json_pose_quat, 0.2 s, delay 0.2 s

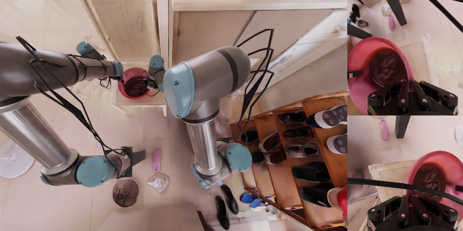R 530 107 502, 7 26 -96, 27 93 27, 7. L 590 328 505, -8 -26 -96, 26 93 -27, 7. Camera 77 -2 1320, 24 -6 -97, -9 -100 4
{"right": {"position": [0.530, 0.107, 0.502], "rotation": [0.017, 0.138, 0.981, 0.134], "gripper": 0.007}, "left": {"position": [0.590, 0.328, 0.505], "rotation": [0.020, -0.135, -0.981, 0.136], "gripper": 0.007}}

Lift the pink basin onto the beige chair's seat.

{"right": {"position": [0.530, 0.108, 0.492], "rotation": [0.017, 0.138, 0.981, 0.133], "gripper": 0.000}, "left": {"position": [0.593, 0.330, 0.496], "rotation": [0.018, -0.135, -0.981, 0.136], "gripper": 0.000}}
